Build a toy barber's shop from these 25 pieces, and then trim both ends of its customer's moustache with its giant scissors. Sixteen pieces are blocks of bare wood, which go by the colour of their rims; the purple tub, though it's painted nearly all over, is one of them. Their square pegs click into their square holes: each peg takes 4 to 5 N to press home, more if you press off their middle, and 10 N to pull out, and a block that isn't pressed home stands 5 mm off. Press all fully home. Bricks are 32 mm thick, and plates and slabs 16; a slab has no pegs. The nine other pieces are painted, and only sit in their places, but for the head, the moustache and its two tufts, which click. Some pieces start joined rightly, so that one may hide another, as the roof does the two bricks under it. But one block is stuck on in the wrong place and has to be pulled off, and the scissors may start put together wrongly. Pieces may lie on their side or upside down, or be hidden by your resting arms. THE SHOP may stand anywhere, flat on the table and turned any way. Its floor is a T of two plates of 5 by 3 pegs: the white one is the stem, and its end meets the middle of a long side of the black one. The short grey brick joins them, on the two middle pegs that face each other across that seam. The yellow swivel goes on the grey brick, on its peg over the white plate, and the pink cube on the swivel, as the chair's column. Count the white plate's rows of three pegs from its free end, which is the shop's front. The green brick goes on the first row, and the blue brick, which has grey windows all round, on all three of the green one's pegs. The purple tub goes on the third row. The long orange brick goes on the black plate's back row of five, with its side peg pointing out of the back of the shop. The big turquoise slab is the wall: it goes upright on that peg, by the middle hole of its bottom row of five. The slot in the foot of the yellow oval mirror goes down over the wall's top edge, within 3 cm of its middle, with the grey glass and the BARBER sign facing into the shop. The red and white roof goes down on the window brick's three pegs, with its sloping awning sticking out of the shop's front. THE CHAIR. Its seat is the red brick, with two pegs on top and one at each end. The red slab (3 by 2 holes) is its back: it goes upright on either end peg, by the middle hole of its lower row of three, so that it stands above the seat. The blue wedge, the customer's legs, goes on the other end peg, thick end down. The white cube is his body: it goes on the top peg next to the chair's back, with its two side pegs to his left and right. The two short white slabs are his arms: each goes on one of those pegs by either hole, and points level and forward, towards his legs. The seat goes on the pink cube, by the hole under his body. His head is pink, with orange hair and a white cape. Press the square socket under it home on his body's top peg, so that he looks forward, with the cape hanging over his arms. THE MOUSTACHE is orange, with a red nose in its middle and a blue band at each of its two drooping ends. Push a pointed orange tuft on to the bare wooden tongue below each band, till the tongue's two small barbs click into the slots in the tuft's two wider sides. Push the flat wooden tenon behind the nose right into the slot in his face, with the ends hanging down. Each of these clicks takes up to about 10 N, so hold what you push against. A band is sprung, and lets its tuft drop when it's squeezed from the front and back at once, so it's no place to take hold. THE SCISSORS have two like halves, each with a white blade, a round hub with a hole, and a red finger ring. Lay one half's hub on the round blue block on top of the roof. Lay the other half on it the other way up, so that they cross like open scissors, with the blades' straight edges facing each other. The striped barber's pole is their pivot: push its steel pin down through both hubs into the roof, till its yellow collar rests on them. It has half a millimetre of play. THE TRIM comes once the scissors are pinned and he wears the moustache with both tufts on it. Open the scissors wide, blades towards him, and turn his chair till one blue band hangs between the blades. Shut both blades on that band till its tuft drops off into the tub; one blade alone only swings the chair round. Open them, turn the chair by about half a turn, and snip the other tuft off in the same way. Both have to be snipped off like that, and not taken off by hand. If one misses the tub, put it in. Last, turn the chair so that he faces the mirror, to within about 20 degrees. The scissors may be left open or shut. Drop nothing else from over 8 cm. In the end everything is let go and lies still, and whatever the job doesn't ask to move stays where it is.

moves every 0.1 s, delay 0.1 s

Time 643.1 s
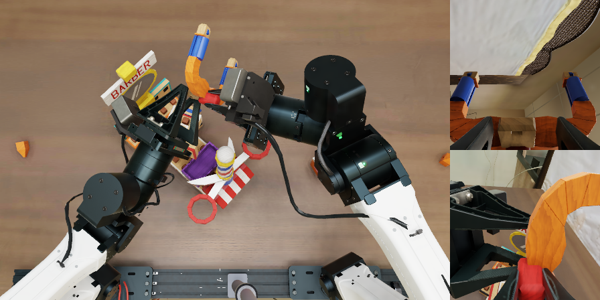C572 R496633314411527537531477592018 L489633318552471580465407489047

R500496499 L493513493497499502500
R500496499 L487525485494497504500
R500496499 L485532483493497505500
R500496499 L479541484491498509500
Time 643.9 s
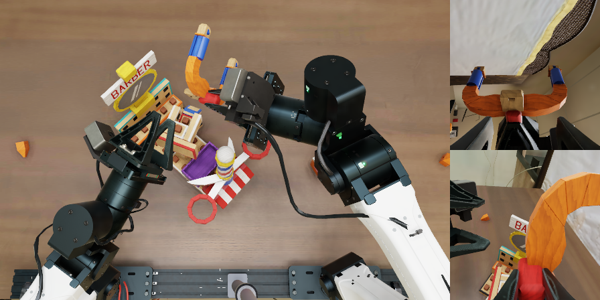C572 R496633314411527537532477592018 L479636308552472581467406488047

R500496499 L473544506488504523500
R500497499 L476543501487507523500
R500497499 L480543498486510523500
R499497498 L481545498484512522500
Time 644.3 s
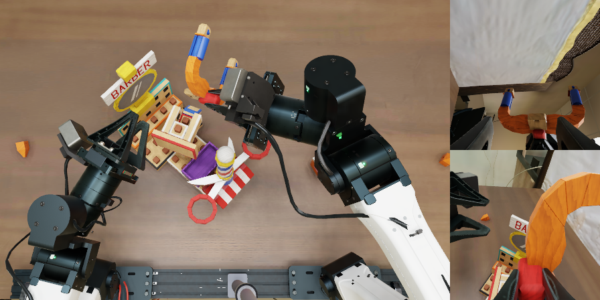C572 R496633314411527537532477592018 L467644311553488584485401495047

R499497498 L490540497487511517500
R500497499 L488538494487512516500
R500497499 L484536492489512517500
R500497499 L474531494491509518500
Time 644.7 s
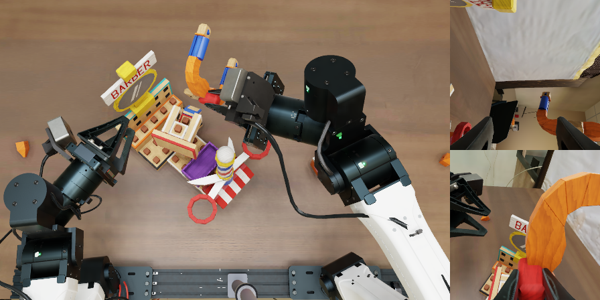C572 R496633314411527537532477592018 L461652312558506581501400506047

R499497498 L477530492492510517500
R499497499 L483530490493512516500
R500497499 L484528489494511515500
R500497499 L484526490494510515500
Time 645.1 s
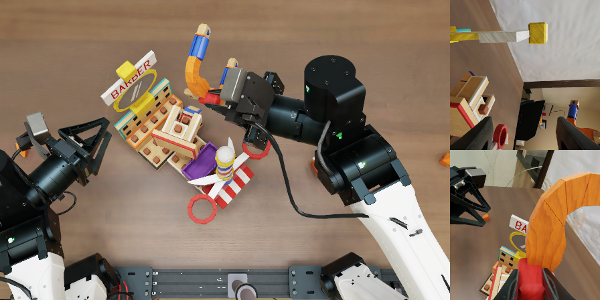C572 R496633314411527537532477592019 L450659313559523578520403514047

R500497499 L484526490494508514500
R499497499 L479529490493507517500
R499497499 L475533490491506519500
R500497499 L470536490490506521500
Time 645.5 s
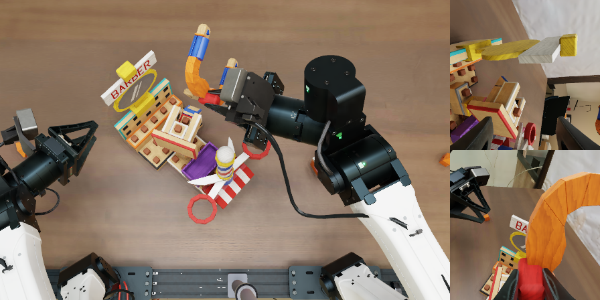C572 R496633314411527537531477592019 L442665314558537573536408518047

R500497499 L468538489489507522500
R500497499 L467539488489508523500
R500497499 L467538488488509524500
R500497499 L478529487490507517500
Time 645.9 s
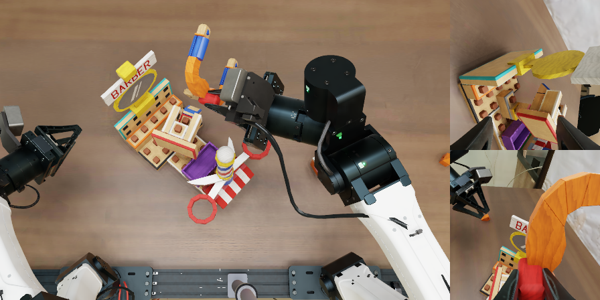C572 R496633314411527537531477592019 L430673315551554567555419523047

R500497500 L476527489491506518500
R500497500 L472527491492506519500
R500497500 L473525493493504516500
R500497500 L469527494492504517500
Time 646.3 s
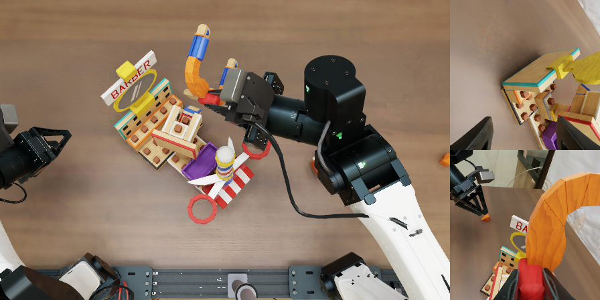C572 R496633314411527537531477592019 L422680315543566562571433522047

R500497500 L466528495492504519500
R500497500 L469524496493504517500
R500497500 L467526496492504518500
R500497500 L465528495490504519500
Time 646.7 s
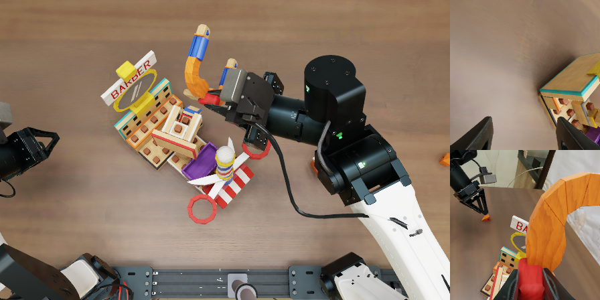C572 R496632313411527537531477592019 L413686316533575557582447522047

R500498500 L472523494491503515500
R500500500 L469525493491502516500
L465526493490503517500
L471523493491502514500
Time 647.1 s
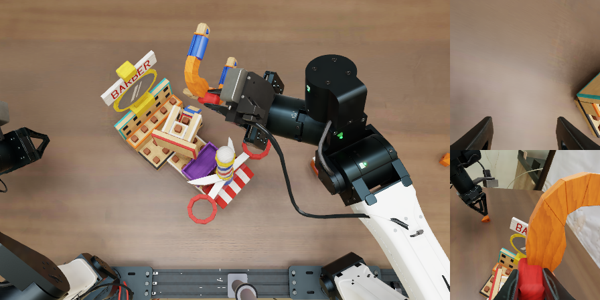C572 R496632313411526537531476592019 L404692317521582552590463522047

L468526494491502515500
L466527493491503517500
L472523493492502514500
L472524492491502514500
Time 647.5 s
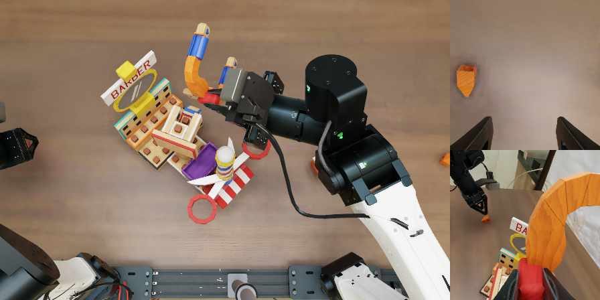C572 R496632313411526537531476592019 L395698318509587548596479520047

L473521492491502513500
L477520492492501511500
L480522492492501509500
L483520493493501508500
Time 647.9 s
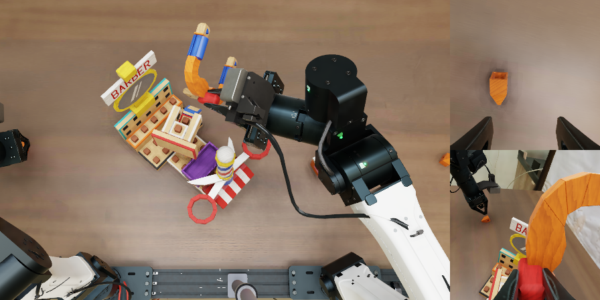C572 R496632313411526537531476592019 L388702319500590545598491519047

L486520493493501507500
L490520492493501505500
L495519492494501503500
L499520492494500501500
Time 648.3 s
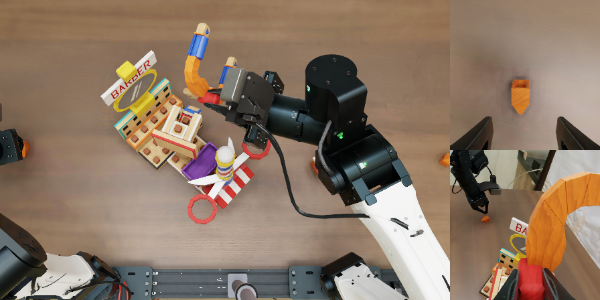C572 R496632313411526537531476592019 L383705320492590543598500518047

L502521492494500499500
L503523491494500498500
L505525490493500497500
L506522489493500497500
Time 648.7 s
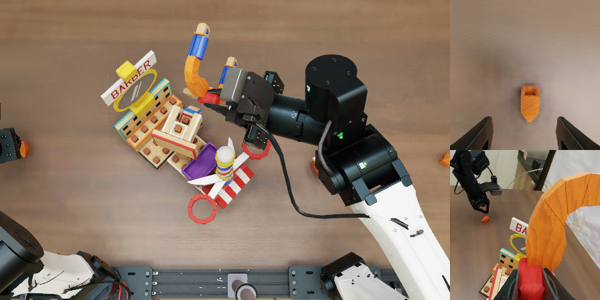C572 R496632313411526537531476592019 L381706322489589543598503519047

L508519488494500497500
L508517488494500497500
L509516487494500497500
L509516487494500497500
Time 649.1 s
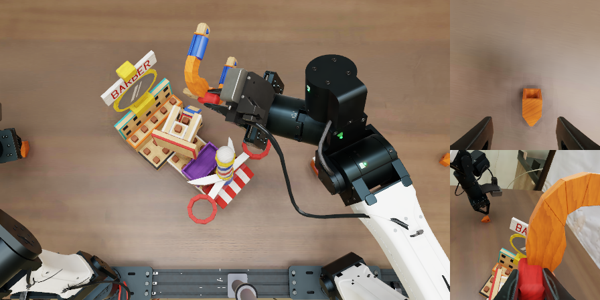C572 R496632313411526537531476592019 L380708322489589543598503519047

L509516487494500496500
L509515487494500496500
L509515487494500496500
L509515487494500496500
L509515487494500496500
L508515487494500496500
L509515487494500496500
L508514488494500497500
